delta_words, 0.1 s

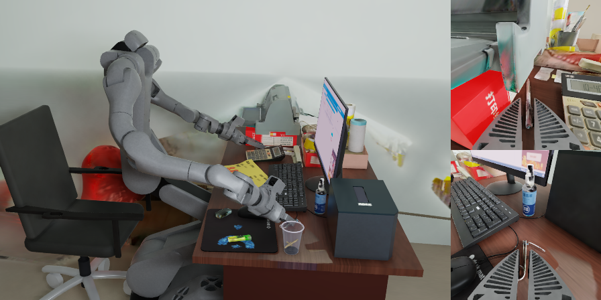R 226 792 1436, 56 64 52, 68 1 -73, 18. L 184 794 2242, 87 44 22, 24 1 -97, 21. Camera 810, 0 34 94, 100 0 0

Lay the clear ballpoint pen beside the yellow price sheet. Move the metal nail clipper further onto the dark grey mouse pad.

R right 2 up 1 tipaway 0 open 2 L right 5 near 1 tipright 1 open 1
